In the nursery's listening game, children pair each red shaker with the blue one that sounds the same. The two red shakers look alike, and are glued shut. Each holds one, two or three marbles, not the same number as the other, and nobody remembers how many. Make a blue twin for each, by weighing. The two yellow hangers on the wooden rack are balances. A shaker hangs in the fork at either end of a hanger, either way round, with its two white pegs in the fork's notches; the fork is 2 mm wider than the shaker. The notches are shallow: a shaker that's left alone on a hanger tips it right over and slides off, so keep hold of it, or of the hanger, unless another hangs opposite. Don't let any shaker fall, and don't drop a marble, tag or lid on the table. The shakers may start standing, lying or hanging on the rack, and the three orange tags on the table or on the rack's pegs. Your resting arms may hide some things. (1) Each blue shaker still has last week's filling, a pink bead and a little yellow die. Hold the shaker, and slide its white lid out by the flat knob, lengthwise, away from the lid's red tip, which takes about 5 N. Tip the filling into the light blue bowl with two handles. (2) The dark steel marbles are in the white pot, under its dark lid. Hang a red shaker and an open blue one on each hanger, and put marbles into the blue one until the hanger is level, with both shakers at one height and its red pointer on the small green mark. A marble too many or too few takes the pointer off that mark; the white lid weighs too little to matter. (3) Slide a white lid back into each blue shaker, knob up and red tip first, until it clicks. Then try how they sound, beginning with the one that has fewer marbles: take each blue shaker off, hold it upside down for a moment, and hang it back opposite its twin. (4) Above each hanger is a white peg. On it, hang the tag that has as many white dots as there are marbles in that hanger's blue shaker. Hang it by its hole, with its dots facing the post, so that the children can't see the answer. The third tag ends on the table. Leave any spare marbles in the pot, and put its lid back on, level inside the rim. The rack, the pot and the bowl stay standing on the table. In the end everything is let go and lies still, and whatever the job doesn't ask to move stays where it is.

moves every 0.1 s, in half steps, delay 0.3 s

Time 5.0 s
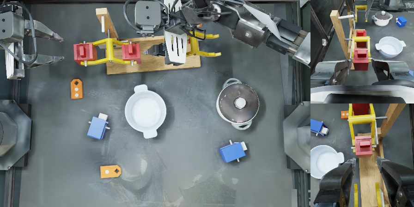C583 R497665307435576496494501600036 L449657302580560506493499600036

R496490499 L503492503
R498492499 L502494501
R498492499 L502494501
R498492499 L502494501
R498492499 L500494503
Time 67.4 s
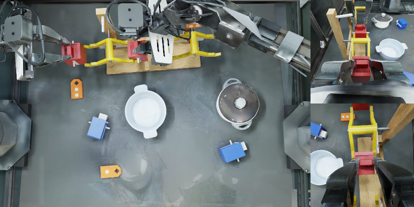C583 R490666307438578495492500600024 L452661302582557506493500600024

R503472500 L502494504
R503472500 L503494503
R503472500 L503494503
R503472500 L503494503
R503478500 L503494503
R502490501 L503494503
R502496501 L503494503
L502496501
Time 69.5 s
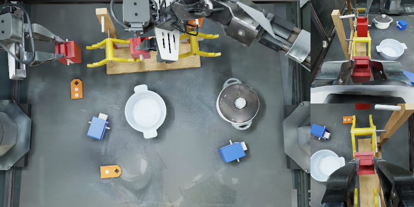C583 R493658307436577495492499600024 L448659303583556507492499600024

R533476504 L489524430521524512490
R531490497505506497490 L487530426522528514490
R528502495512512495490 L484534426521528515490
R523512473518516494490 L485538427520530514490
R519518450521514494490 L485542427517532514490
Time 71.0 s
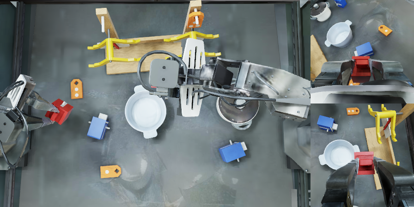C583 R506655283438576518507483598024 L439675262566572477557473578024

R501536428502496501490 L486532430474542515490
R501536428502494501490 L483530433471540515490
R501536425499494502490 L484526439470536511490
R500536426 L485522443467534508490
R502538426497494500490 L488520456469526503490
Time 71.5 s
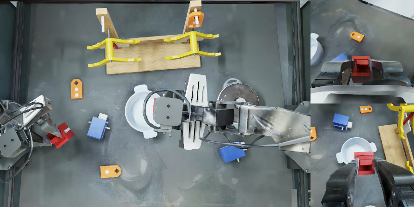C583 R506660267436575518508484598024 L437682248547572449581487557024

R504540427498494499490 L487518466472518500490
R505542426497494500490 L488526480480508502490
R505542426497494500490 L491534489489502504490
R507546424497494497490 L491538492493500505490
R505550426498496496490 L492538494495500503490
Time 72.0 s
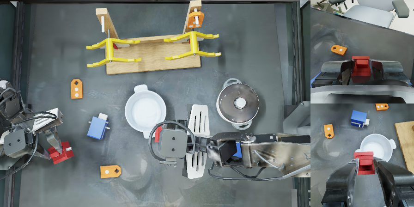C583 R508666251434574514507488599024 L435686239534560428591497540024

R508556426498496493490 L491532495496500505490
R508558426498496493490 L490526494495500506490
R507560427500496494490 L488520492496500505490
R507560430500498494490 L491518492496500505490
R505562429500498494490 L489512491496502505490
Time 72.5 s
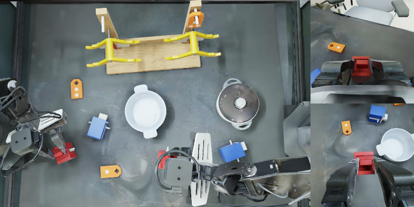C583 R509671236433573509507495600024 L436692239534558426592498540024

R505562429500500494490 L489508491496502505490
R503562434501502496490 L487506491496502505490
R499554442503502497490 L488504492
R495538459 L488504492
R493540478 L488506490496502505490
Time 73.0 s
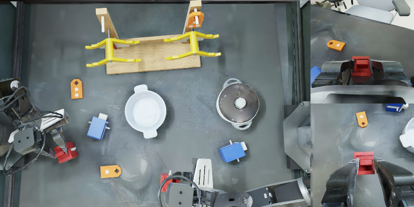C583 R511679221434575506510501599024 L436694239534559426591498541024

R494544492 L488506490496502505490
R495538496 L488504490495502503490
R498540496505498497490 L487504491495502503490
R501544498505498497490 L487504491496502505490
R504546498507498495490 L488504490496502505490
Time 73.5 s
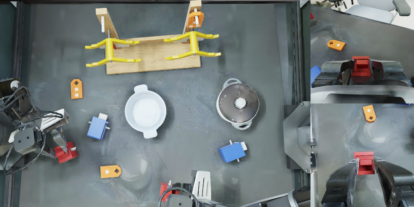C583 R510685214433574507512502599024 L436694239534559427591498541024

R504542498507496495490 L488504490496504505490
R504540501507496495490 L488504490496502505490
R504540498507496495490 L487504491496502505490
R504540498507496495490 L488504490496502505490
R506540500507498495490 L488504490496502505490
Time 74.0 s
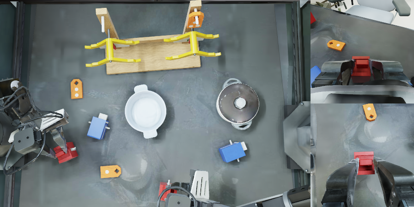C583 R510688214433574507513502599024 L436694239534558426591498541024

R506536500505498497490 L489504491
R506532500507496495490 L488504490496502505490
R504528498507496495490 L488504490496502505490
R506528500507496495490 L489504491
R506526500507496495490 L489504491
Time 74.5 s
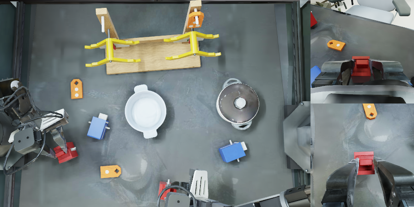C583 R510690214433574507513502599024 L436694239534558426591498541024

R506526500507496495490 L488504490496502505490
R506526500507496495490 L488504490496502505490
R506526500507496495490 L489504491
R506526500507496495490 L489504491
R506526500507496495490 L488504490496502505490
R506526500507496495490 L488504490496502505490
R506526500507496495490 L489504491
R506526500507496495490 L489504491
R506526500507496495490 L488504490496502505490
R506526500507496495490 L488504490496502505490
R506526500507496495490 L488504490496502505490
R506526500507496495490 L488504490496502505490
R506526500507496495490 L489504491
R506526500507496495490 L490502494
R506526500507498495490 L491502495
R506518500505498497490 L494502495
R503512500 L495502496
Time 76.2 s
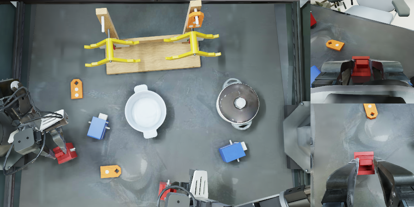C583 R510691214433574507513502599024 L435695239534558426591499541024

R501508498 L495502496
R502510501 L495500496
R500504500501500498519 L495500496499502502519
R497498500502500501519 L495500496499502502519
R497498500502500501516 L495500496499502502516
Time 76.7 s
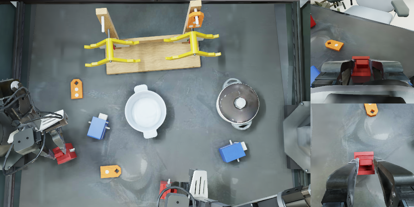C583 R510693214434575508512500599024 L435695238533558426591499540024

L495502496
L496502499
L494502498
L494502498
L494502498
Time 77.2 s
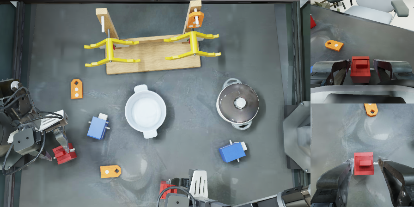C583 R510693214434575508512500599042 L435695238533558426592499540042

L497502497
L497502497
L497502497
L497500497
L496502499
L497500497
L497500497
L497500497
L497500497
L497500497
R506494500 L493496505
R513488500500500497500 L492490512
R523476498 L489482525
R531464497 L492474538
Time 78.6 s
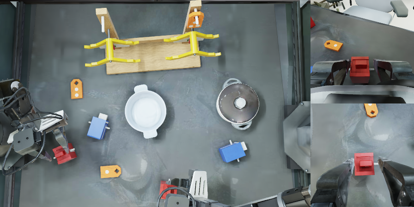C583 R510692214434574508512500599042 L435695238533558425592500540042

R538462498 L489470543
R541462498 L488468545
R542476506494504495517 L493478533
R542490515488510492517 L499490520
R540500524481520492509 L502496510
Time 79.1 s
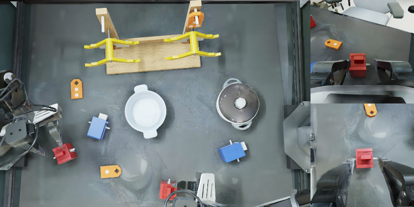C583 R514686213434575508512500599042 L431690243531557424592501539042

R536502528477528491500 L505498507
R534502531475536492500 L505498507
R531504534475538492500 L505498507
R531504534475538492500 L506498508
R530504533475540492500 L506498508
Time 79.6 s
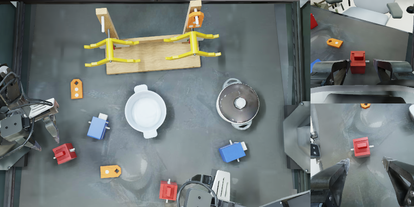C583 R522683215438578506525512596058 L430689245531557424592502539042

R530506533478540492500 L506498508
R529508530478540492500 L505498507
R531508529478540492500 L505498507
R529508530478538492500 L503498505
R529508530480540493500 L503498505
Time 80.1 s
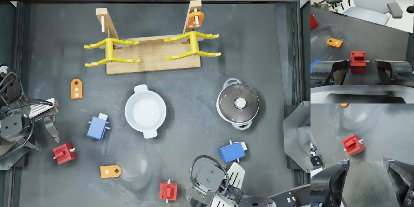C583 R527682220444582508553528580058 L430689245531557424592501539042

R531510529480540493500 L503498505
R531510526480540493500 L503498505
R529512527480540493500 L503498505
R529512527481540492500 L503498505
R529512527481540492500
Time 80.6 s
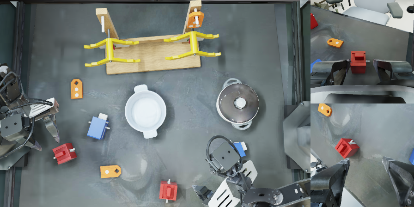C583 R532681224449586510575538554058 L430688246531558424592501539042

R532512524481540492500
R532514524481540492500
R530514523481542492500
R530514523481542492500
R532514522482540490500
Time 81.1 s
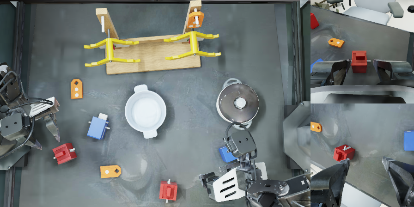C583 R537681228455589510588542521058 L431688246532558425592501539042

R533516523482540490500
R533518520482540490500
R533516520482542490500
R534518518483542489500
R534518518483542489500
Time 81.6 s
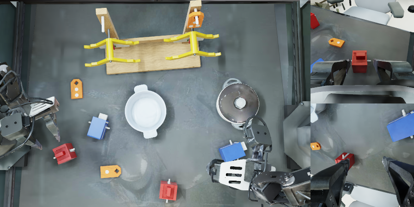C583 R542682231462592508591539485058 L431688246532558425592501539042

R533520517482540490500
R533520517482540490500
R533520517482542487500
R533520517482542487500
R531520516482542487500
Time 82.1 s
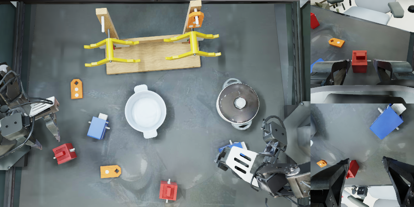C583 R547682233468595505582531452058 L431688246532558425592501539042

R532522514482542487500
R532524512481542489500
R529524512481540489500
R527526512481538492500
R522526514481536492500
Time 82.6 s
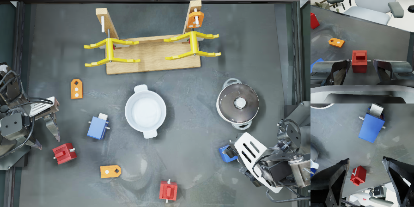C583 R552683236474597500563517424058 L431688246532558425592501539042

R516522509488524492500
R512522510490518494500
R511524509488516495500
R509522511491514495500
R508522506495506496500
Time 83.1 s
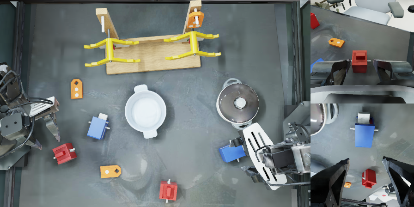C583 R555686238476597494543505410058 L431688246532558425592501539042

R507526501
R507528501
R509524502500500494500
R510520501501500493500
R512518502501500493500
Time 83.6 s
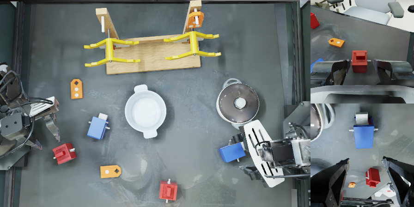C583 R554687239474596491536501407058 L431688246532558425592501539042

R512518502501500493500
R509516502
R509516502
R512516502
R512514502
R510516501
R510516501
R509514502
R509514502
R509514502
R509514502
R509514502
R510512501
R507508501
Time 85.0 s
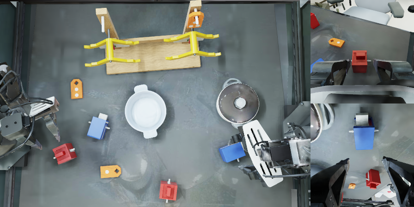C583 R554688239475596491536501407058 L431688246532558425592501539042

R504506501
R504506501
R504504501
R504504501
R503504500
R503504500
R503504500
R500514503
R499524504
R495536503
R492542501
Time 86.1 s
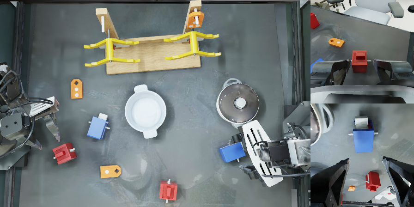C583 R555689239476597491536500407058 L431688246532558425592501539042

R490542499
R493540499
R496530499
R496524499
R497522500
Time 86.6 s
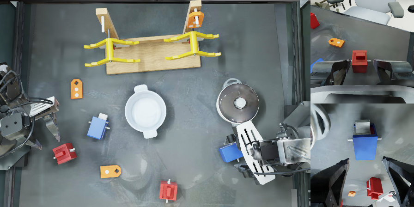C583 R553697239477597491536500407058 L431688246532558425592501539042

R498520499
R498518499
R501514498
R501512498
R501514498
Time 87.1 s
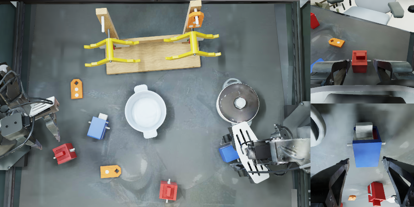C583 R552702239477597491535500406058 L431688246532558425592501539042

R500514497
R501510498
R503504497
R504502498
R504502498
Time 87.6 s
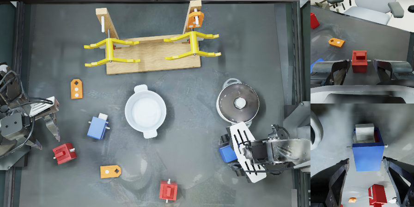C583 R552705239477597491535500406058 L431688246532558425592501539042

R504502498
R504502498
R504502498
R504502498
R504502498
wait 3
R501500498497500500460
R501500498499500502460
R499498502499500502460
R497498503500500500460
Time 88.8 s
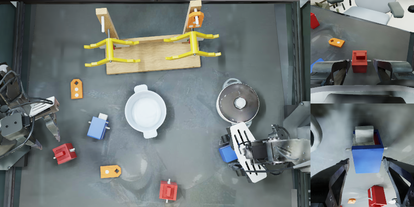C583 R552705238477597491536500407051 L431688246532558425592501539042

R497498503500502500460
R497498503500502500460
hold
hold
hold
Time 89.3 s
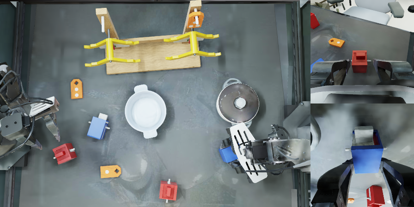C583 R552705238477597490537499407040 L431688246532558425592501539042

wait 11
R500494500 L503498503506496500500
R500486500 L505496507513492500500
R500472500 L522484514516494503500
R500462500 L537474515515496510500
R500458500 L551466517509500511500
R498456499 L561462518505504510500
R495466503505498497490 L567464517502504510500
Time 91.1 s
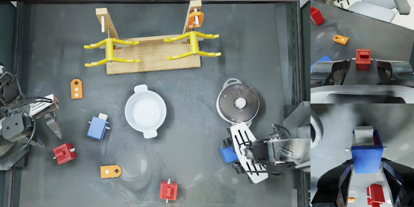C583 R552703238478597490537499407040 L433686248534563431590500544042

R491478508508494491490 L568464516501504508500
R485484511514486486490 L569466514500504506500
R484486513521478484490 L571466513502504504500
R481486516526472485490 L572468511502504504500
R481486513529466485490 L573468510
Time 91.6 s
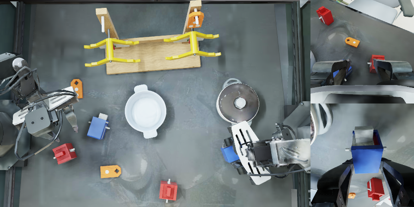C583 R552696239480598492537500407040 L445680252529568432589506544042

R478486513530464486490 L573470510502502501500
R478486513530462489490 L575468511
R476484513531462492490 L574466508
R473482514531462492490 L576466507504502498500
R473482514531462492490 L576464507504500495500
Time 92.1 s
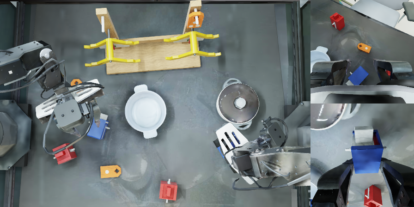C583 R547694243493599510556512418040 L462673255525569433589510544042

R471482512531462492490 L574462505505500494500
R470482511532462493490 L574460505505500494500
R467480511532462493490 L576458504504498493500
R467478508532462493490 L574456502504498493500
R467476508534464494490 L574452505503498490500
